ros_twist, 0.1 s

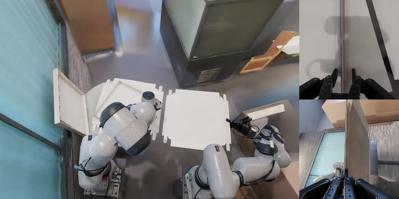R 423 -545 14, 28 92 28, 1 29 -96, 3. L 380 63 30, 0 0 -100, -41 -91 0, 37. Camera -130 33 1286, 47 2 -88, 8 -100 2

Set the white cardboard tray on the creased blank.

right_twist: {linear: {x: 0.000, y: 0.000, z: 0.000}, angular: {x: 0.00, y: 0.00, z: 0.00}}
right_gripper: {position: 0.000}
left_twist: {linear: {x: 0.002, y: -0.005, z: 0.015}, angular: {x: -0.02, y: 0.00, z: 0.03}}
left_gripper: {position: 0.000}
